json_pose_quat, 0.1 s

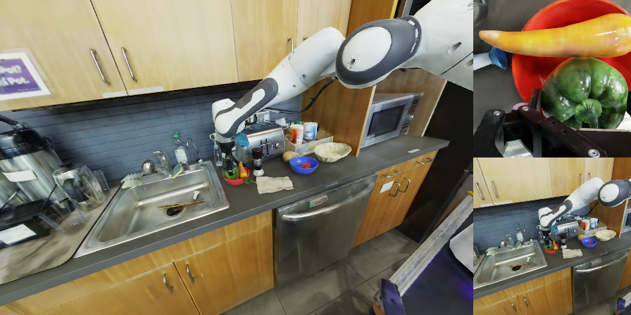R 696 319 212, -1 1 -100, -90 43 1, 87. Camera 75 560 600, 82 -37 -43, -46 -88 -12
{"arm": {"position": [0.696, 0.319, 0.212], "rotation": [0.001, 0.534, -0.845, -0.004], "gripper": 0.087}}

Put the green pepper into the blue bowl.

{"arm": {"position": [0.699, 0.318, 0.212], "rotation": [0.000, 0.535, -0.845, -0.001], "gripper": 0.047}}
